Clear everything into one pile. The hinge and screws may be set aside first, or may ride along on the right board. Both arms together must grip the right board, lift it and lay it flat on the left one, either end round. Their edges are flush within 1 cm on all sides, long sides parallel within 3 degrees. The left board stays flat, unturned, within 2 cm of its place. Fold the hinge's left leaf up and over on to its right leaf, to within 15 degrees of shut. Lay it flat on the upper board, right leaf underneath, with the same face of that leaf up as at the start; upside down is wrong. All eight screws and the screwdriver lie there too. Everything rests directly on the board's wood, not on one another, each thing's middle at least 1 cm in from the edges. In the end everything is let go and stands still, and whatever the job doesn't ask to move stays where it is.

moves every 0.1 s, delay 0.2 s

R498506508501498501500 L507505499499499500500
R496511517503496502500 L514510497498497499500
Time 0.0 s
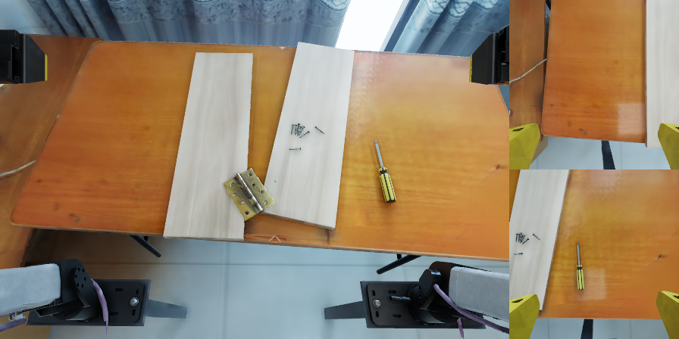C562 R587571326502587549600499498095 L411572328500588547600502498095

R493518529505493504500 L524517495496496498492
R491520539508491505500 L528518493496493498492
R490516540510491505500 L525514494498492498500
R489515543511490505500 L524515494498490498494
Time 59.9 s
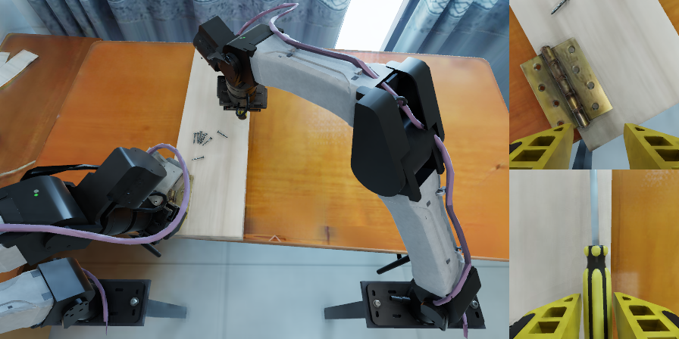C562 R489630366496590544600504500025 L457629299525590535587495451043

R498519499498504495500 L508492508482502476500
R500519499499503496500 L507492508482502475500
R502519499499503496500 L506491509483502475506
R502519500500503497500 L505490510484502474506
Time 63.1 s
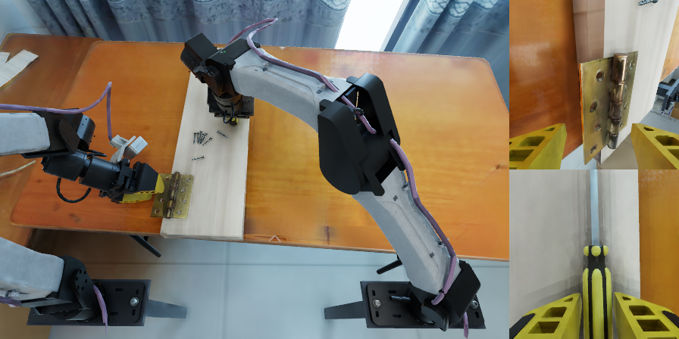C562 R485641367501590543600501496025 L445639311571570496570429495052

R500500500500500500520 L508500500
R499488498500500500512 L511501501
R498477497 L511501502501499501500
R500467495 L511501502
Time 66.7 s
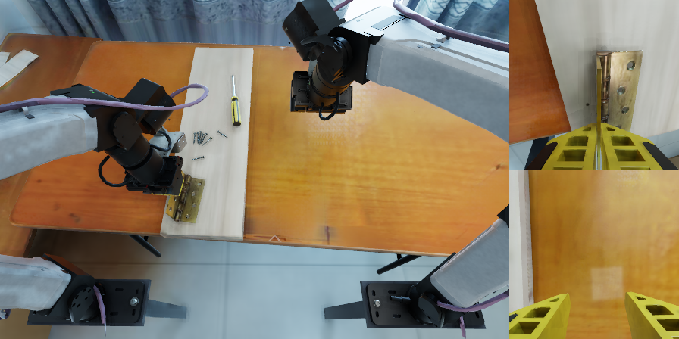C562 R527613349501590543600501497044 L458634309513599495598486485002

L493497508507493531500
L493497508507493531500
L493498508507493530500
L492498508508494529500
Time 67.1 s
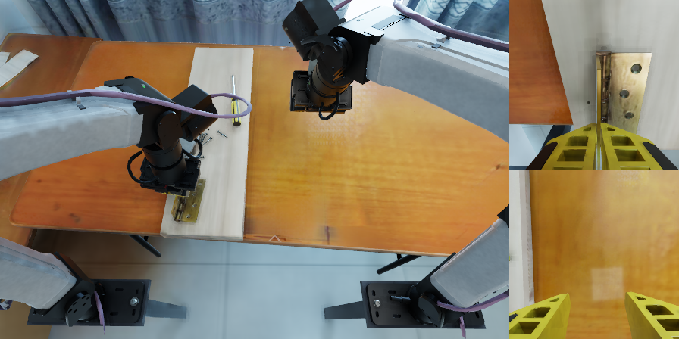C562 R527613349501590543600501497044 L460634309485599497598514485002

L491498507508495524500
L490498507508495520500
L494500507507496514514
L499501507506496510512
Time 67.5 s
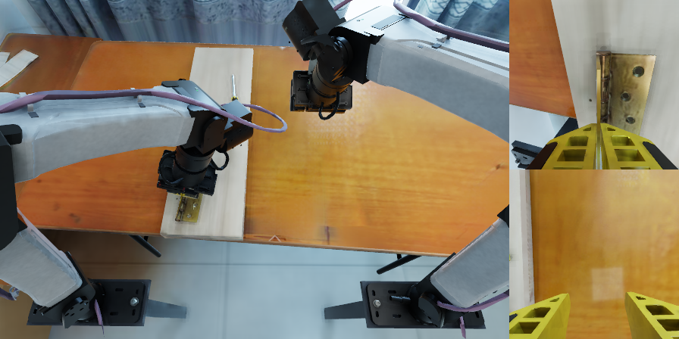C562 R527613349501590543600501497044 L462634309465594499593535487002

L502501507505497508522
L504500507505498506515
L503499506505498506508
L498498505505498506500
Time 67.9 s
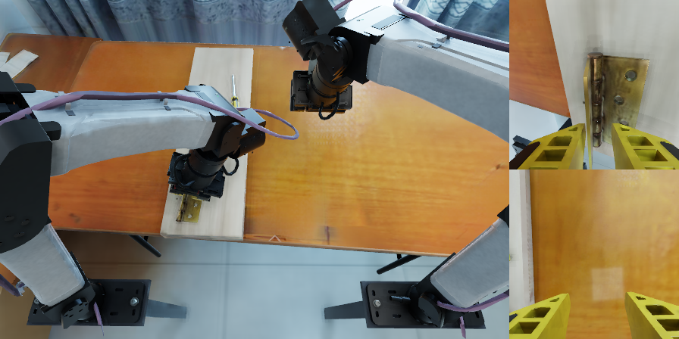C562 R527613349501590543600501497044 L465636309461592499591539489028

L498498505505498505515
L498498505504498505515
L500499505504498505508
L502500505504498505500
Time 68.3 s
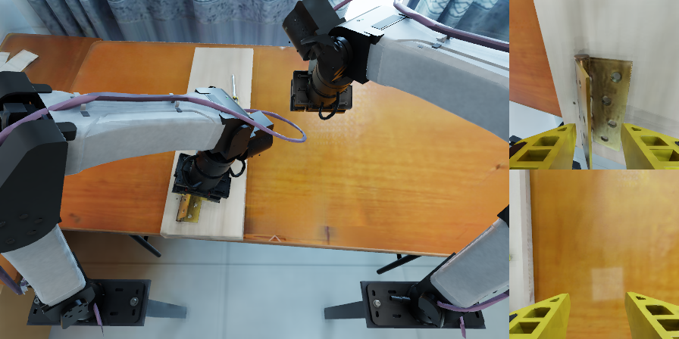C562 R527613349501590543600501497044 L467637309460592499591539489043

L499499504504498505500
L496498504504498505500
L494497504504498505500
L493497504503499505500
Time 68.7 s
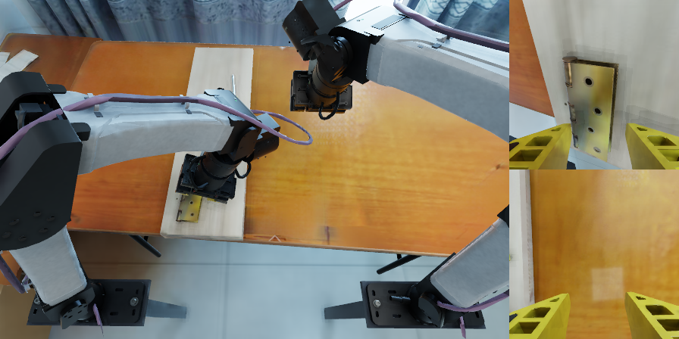C562 R527613349501590543600501497044 L469638309460592500591540490043

L493497504503499505500
L493497505503499505500
L494497505503499504500
L495498504503499503500
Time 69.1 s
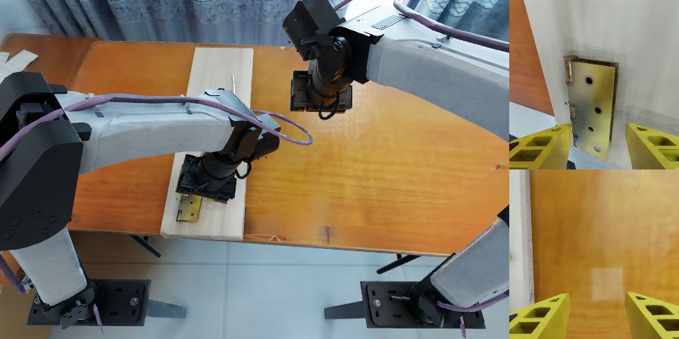C562 R527613349501590543600501497044 L469637309459591500591541490043

L496498503
L498499502
hold
hold
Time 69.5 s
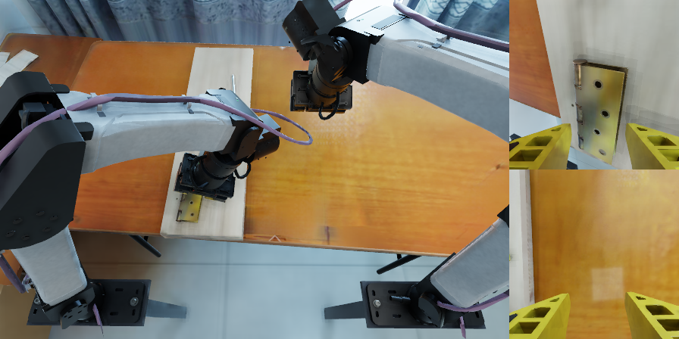C562 R527613349501590543600501497044 L468637310456590502590544492043

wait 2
L496491500501500496500
L492482500502500493500
L481469501505500487500
L470459502507500482500
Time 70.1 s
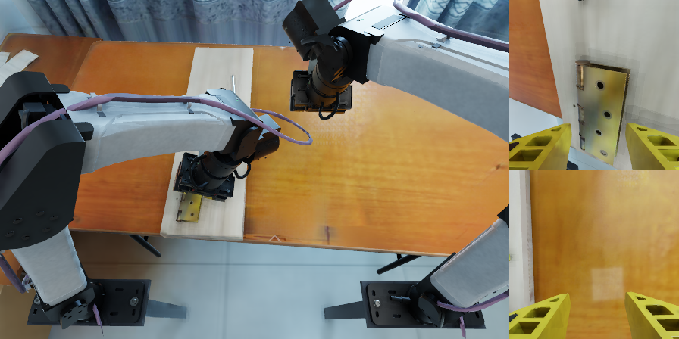C562 R527613349501590543600501497044 L467636310457590503590543492043

L465462504507501481500
L466470506507503481500
L469481507505504483500
L471485507505505484500
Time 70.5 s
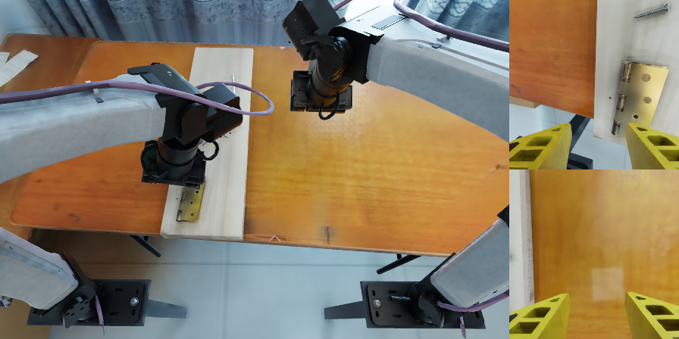C562 R527613349501590543600501497044 L455622312472596510596528500043

L476486507505506485500
L482487507506507486500
L487490506505507487500
L494494505504507489500
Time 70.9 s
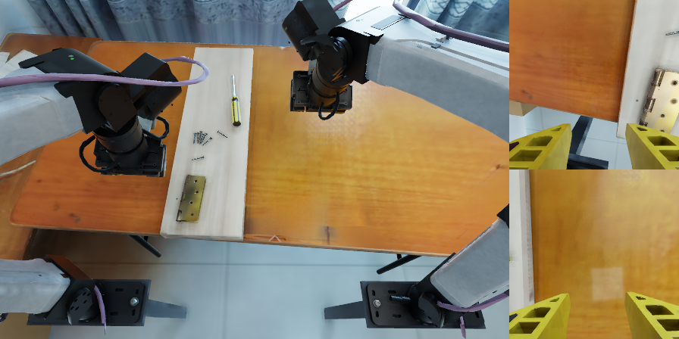C562 R527613349501590543600501497044 L443616313484598514599516502043

L497496505503506491500
L498496504503506492500
L498496505504505492500
L498495505505504492500
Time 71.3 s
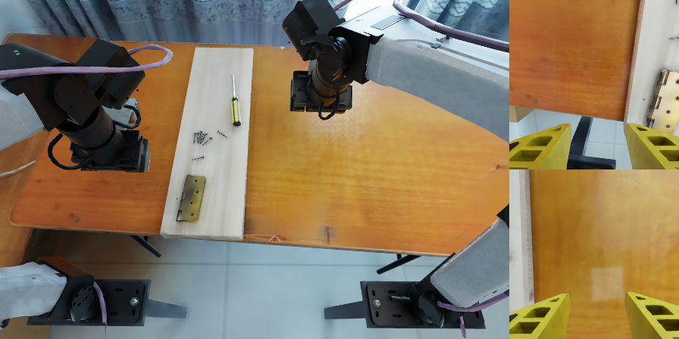C562 R527613349501590543600501497044 L439614314490598515599510500043

L499495505505504492500
L499496505505504492500
L499496505505504493500
L500496505505504493500
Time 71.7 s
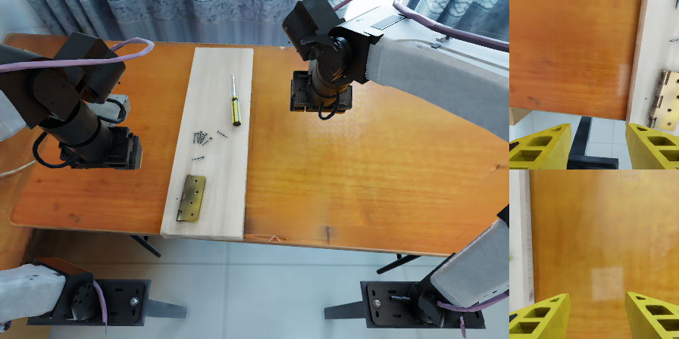C562 R527613349501590543600501497044 L436612314494599515600506500043

L503498505505504494500
L505499505504503495500
L506500505504503496500
L506499505504503496500
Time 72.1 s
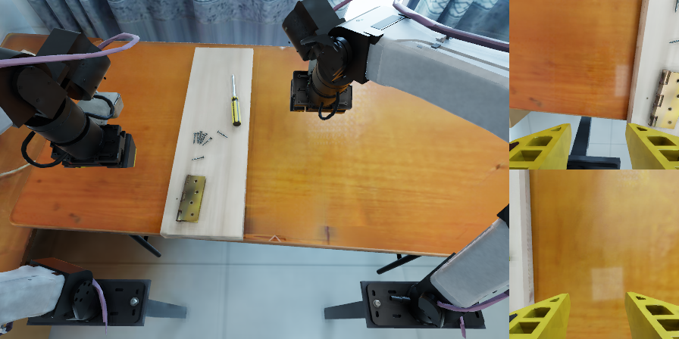C562 R527613349501590543600501497044 L435611314496599516600504500043

L505499505504503496500
L505499505504502496500
L503499504503501497500
L502500503
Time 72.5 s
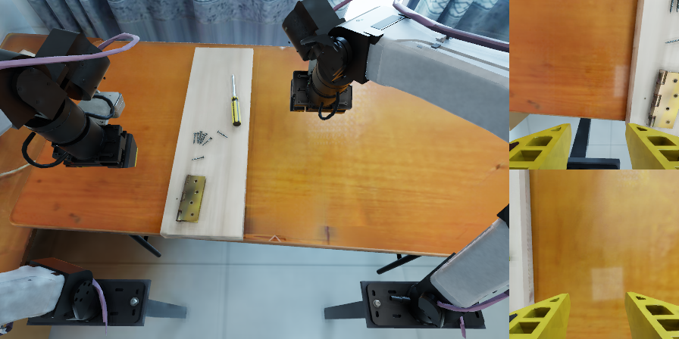C562 R527613349501590543600501497044 L436611315499598518600501498043

hold
hold
hold
hold
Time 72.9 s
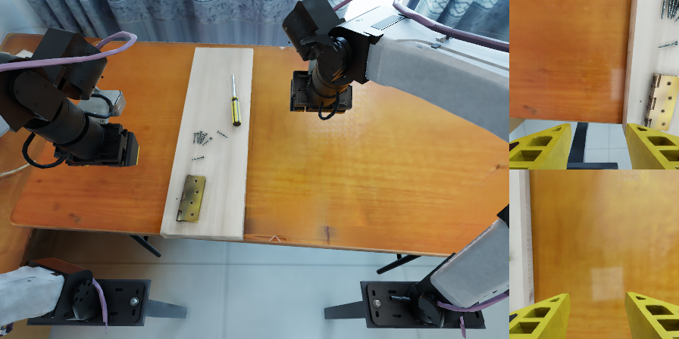C562 R527613349501590543600501497044 L436611316501598520600500497043

hold
hold
hold
hold
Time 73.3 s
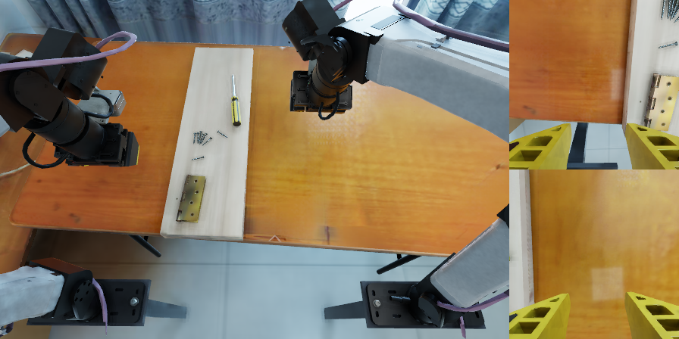C562 R527613349501590543600501497044 L436611316501598520600500497043

hold
hold
hold
hold
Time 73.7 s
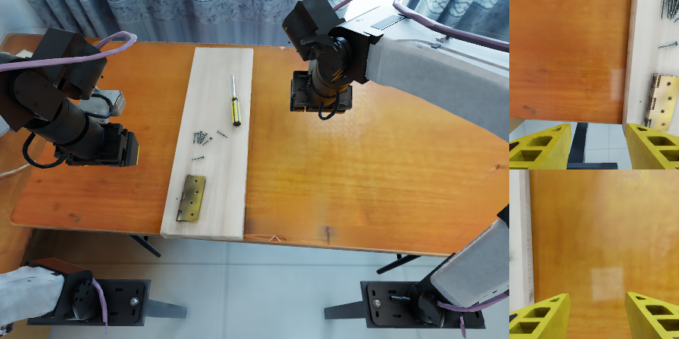C562 R527613349501590543600501497044 L436611316501598520600500497043

hold
hold
hold
hold
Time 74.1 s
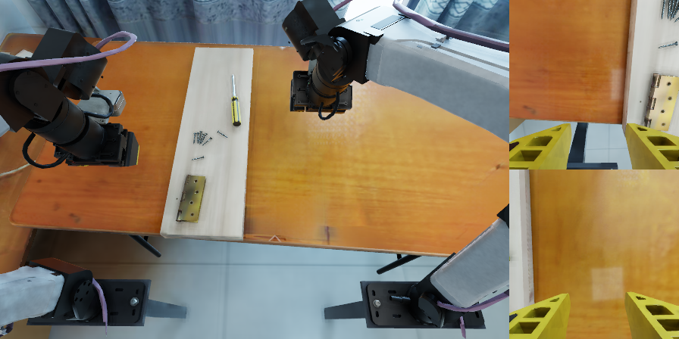C562 R527613349501590543600501497044 L436611316501598520600500497043

done
